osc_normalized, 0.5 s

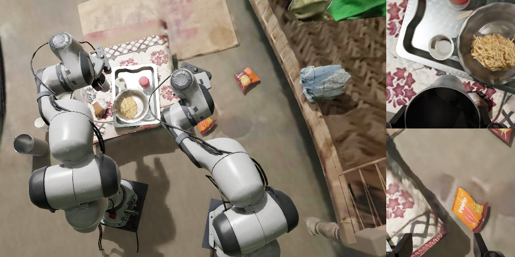R 490 13 370, 20 -5 -98, -21 -98 0, 68. L 480 436 354, 2 0 -100, -81 -59 -2, 76. Camera 126 -71 1461, 20 4 -98, 21 -98 0

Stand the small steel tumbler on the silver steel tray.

[0.000, 0.000, 0.000, 0.000, 0.000, 0.000, -0.53, 0.247, -0.238, 0.063, 0.003, -0.005, 0.197, 0.18]
